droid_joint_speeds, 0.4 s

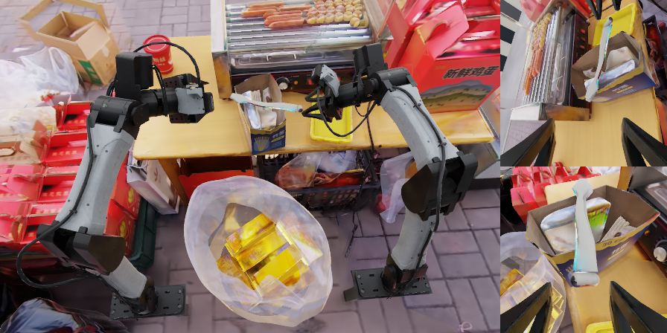R joints 10 114 115 -58 -49 -46, 444 -145 178, 24 80 -55, 95 -31 -4, 54. L joints -17 99 113 -50 33 74, 416 130 273, 50 -71 -49, -72 -3 -69, 63. Camera -87 42 816, 48 -1 -88, -7 -100 -2

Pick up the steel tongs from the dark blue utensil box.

[0.08, 0.02, -0.09, 0.20, 0.05, 0.11, 0.45, 0.00, 0.00, 0.00, 0.00, 0.00, 0.00, 0.38]
